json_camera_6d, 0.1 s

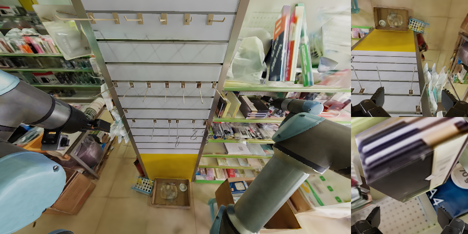R 682 -121 859, 1 -27 96, -90 -42 -11, 87. L -312 52 456, -2 33 94, -100 0 -2, 88. Camera 615, 1 -74 -67
{"right": {"position": [0.682, -0.121, 0.859], "rotation": [-0.433, 0.868, 0.243, -0.902, -0.419, -0.109], "gripper": 0.087}, "left": {"position": [-0.312, 0.052, 0.456], "rotation": [0.007, 0.943, -0.334, -1.000, 0.000, -0.019], "gripper": 0.088}}

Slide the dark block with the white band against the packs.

{"right": {"position": [0.690, -0.142, 0.906], "rotation": [-0.435, 0.868, 0.239, -0.901, -0.421, -0.110], "gripper": 0.088}, "left": {"position": [-0.312, 0.052, 0.456], "rotation": [0.007, 0.943, -0.334, -1.000, 0.000, -0.019], "gripper": 0.088}}
